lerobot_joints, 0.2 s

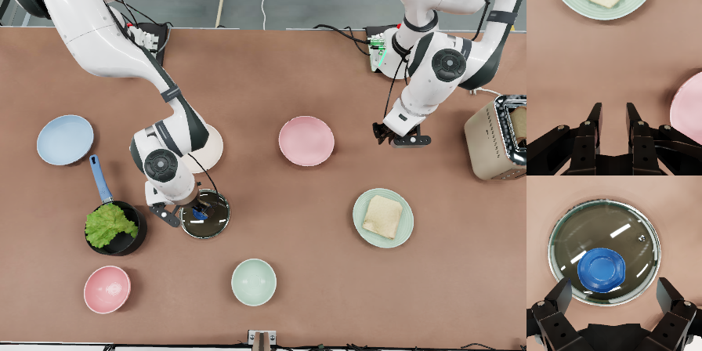R joints 26 36 3 -96 -2 132 62, 599 -205 92, 0 0 -100, -54 -84 0, 87. L joints -16 -10 -5 -149 -1 139 -21, 405 383 176, 0 0 -100, 2 -100 0, 28. Camera 834 9 1055, -33 0 -94, -1 100 0
{"right_j1.pos": 25.6, "right_j2.pos": 35.9, "right_j3.pos": 2.9, "right_j4.pos": -96.2, "right_j5.pos": -2.0, "right_j6.pos": 132.1, "right_j7.pos": 61.7, "right_grip.pos": 100, "left_j1.pos": -16.2, "left_j2.pos": -10.2, "left_j3.pos": -4.7, "left_j4.pos": -148.6, "left_j5.pos": -0.7, "left_j6.pos": 138.5, "left_j7.pos": -21.2, "left_grip.pos": 32}

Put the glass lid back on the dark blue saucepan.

{"right_j1.pos": 26.3, "right_j2.pos": 41.9, "right_j3.pos": 2.9, "right_j4.pos": -92.0, "right_j5.pos": -2.0, "right_j6.pos": 133.6, "right_j7.pos": 62.4, "right_grip.pos": 100, "left_j1.pos": -16.2, "left_j2.pos": -10.2, "left_j3.pos": -4.7, "left_j4.pos": -148.6, "left_j5.pos": -0.7, "left_j6.pos": 138.5, "left_j7.pos": -21.2, "left_grip.pos": 32}
